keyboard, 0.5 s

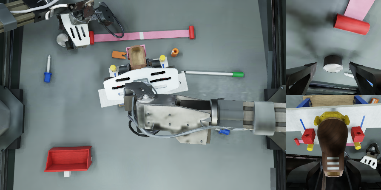R -13 541 111, -8 87 49, -99 0 -15, 38. L -249 689 230, -46 87 -16, 33 0 -94, 58. Camera 714, -1 100 7, 100 1 0

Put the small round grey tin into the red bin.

R> d2 r24 s13 z11 L> d1 r1 l1 x4
